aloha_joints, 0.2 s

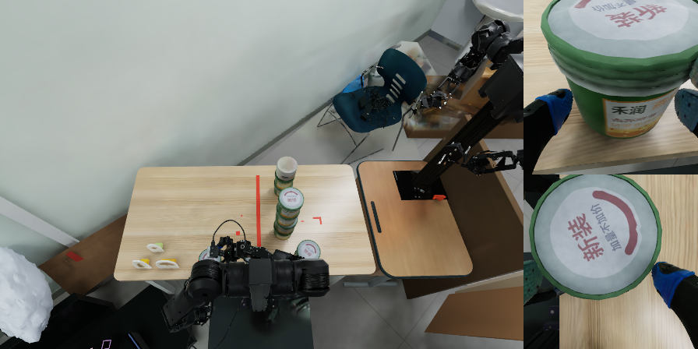R joints 20 -3 -71 74 15 21 -44, 153 180 87, 1 63 -78, 100 -2 -1, 88. L joints 25 -35 53 56 -53 11 -66, 127 211 39, 95 -11 -29, -12 -99 1, 85. Camera -153 18 1322, 51 -3 -86, -3 -100 2
[0.433, -0.613, 0.918, 0.974, -0.922, 0.191, -1.159, 0.90, 0.354, -0.048, -1.247, 1.298, 0.263, 0.366, -0.770, 0.94]

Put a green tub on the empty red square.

[0.486, -0.691, 0.898, 1.123, -0.933, 0.250, -1.156, 0.65, 0.356, -0.038, -1.225, 1.398, 0.281, 0.356, -0.841, 0.70]
